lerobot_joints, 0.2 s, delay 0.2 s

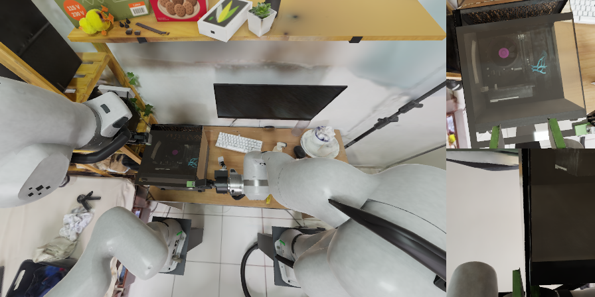R joints 34 5 13 -158 132 101 -81, 211 183 286, -6 100 2, 8 3 -100, 8. L joints -30 -69 13 -146 20 97 -21, 287 299 525, 35 0 -94, 0 -100 1, 44. Camera 66 3 971, 43 7 -90, 8 -100 -4
{"right_j1.pos": 33.9, "right_j2.pos": 4.5, "right_j3.pos": 12.7, "right_j4.pos": -157.6, "right_j5.pos": 131.9, "right_j6.pos": 101.4, "right_j7.pos": -80.8, "right_grip.pos": 9, "left_j1.pos": -30.1, "left_j2.pos": -68.7, "left_j3.pos": 12.8, "left_j4.pos": -145.7, "left_j5.pos": 19.9, "left_j6.pos": 97.3, "left_j7.pos": -21.5, "left_grip.pos": 50}

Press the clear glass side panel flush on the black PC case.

{"right_j1.pos": 33.8, "right_j2.pos": 4.7, "right_j3.pos": 12.7, "right_j4.pos": -157.7, "right_j5.pos": 131.5, "right_j6.pos": 101.9, "right_j7.pos": -80.6, "right_grip.pos": 50, "left_j1.pos": -30.1, "left_j2.pos": -68.7, "left_j3.pos": 12.8, "left_j4.pos": -145.7, "left_j5.pos": 19.9, "left_j6.pos": 97.3, "left_j7.pos": -21.5, "left_grip.pos": 50}
